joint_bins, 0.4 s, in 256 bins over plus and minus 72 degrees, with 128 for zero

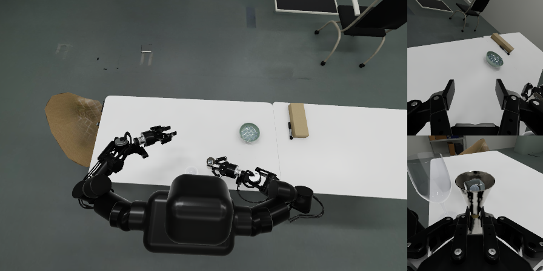R joints 32 -52 6 104 48 17 -11, 269 -78 122, 31 87 -38, 94 -35 -2, 20. L joints -25 46 -57 -97 -84 30 19, 418 135 247, 50 -79 -37, -65 -62 45, 63. Camera 42 -32 1212, 34 0 -94, 4 -100 2

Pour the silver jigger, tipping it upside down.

151 147 134 107 139 115 106 1 128 128 128 128 128 128 128 189
